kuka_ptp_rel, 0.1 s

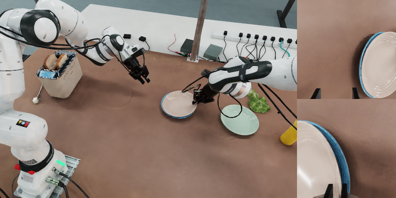R joints 15 41 23 -105 20 153 2, 532 -70 55, -4 44 -90, 19 -88 -44, 16. L joints 5 34 -22 -108 -40 133 29, 572 235 101, -14 -62 -77, -19 -75 64, 46. Camera -185 -17 894, 61 19 -77, 28 -96 -1

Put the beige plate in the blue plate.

R: PTP_REL {A1 -0.02, A2 0.07, A3 0.02, A4 0.06, A5 0.30, A6 -0.09, A7 -0.28}
R: GRIP(15.5)
L: PTP_REL {A1 0.66, A2 -3.08, A3 1.24, A4 -1.64, A5 1.88, A6 -1.25, A7 -1.29}
L: GRIP(45.8)
